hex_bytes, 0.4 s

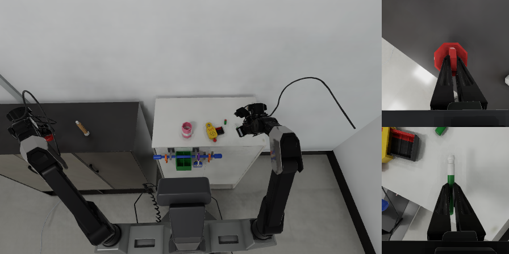R 254 900 531, -25 87 43, 86 0 50, 8. L -691 869 483, -33 86 39, 76 0 65, 6. Camera 958, 1 86 52, 100 -1 0

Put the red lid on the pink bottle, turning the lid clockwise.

86C53F8019839417D1FFF6809C668E6736F98B3FFF
